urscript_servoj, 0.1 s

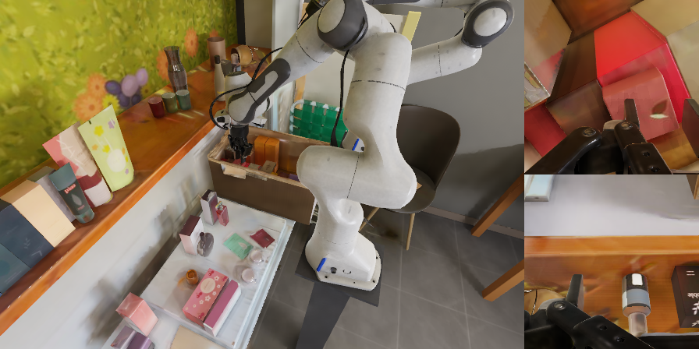R joints -5 -63 -6 -160 -3 127 -8, 353 -362 590, 51 -2 -86, 1 100 -1, 88. L joints 92 -34 -126 -127 -37 137 -73, 437 32 229, -5 10 -99, -89 45 9, 35. Camera 15 787 932, 29 -67 -68, -92 -39 0
servoj([-0.0843, -1.1058, -0.1005, -2.7875, -0.0540, 2.2212, -0.1480]) # right
rq_move(0) # right
servoj([1.6002, -0.6007, -2.2005, -2.2178, -0.6376, 2.3993, -1.2782]) # left
rq_move(154) # left

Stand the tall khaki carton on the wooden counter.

servoj([1.5551, -0.5664, -2.1755, -2.2226, -0.5255, 2.3378, -1.1578]) # left
